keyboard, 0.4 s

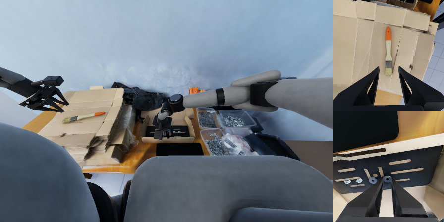R -23 496 318, 1 100 0, -98 1 18, 19. L -463 283 303, 35 93 11, 30 0 -96, 47. Base. Camera 515, 0 72 70, 100 0 0

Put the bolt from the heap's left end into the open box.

R> z15
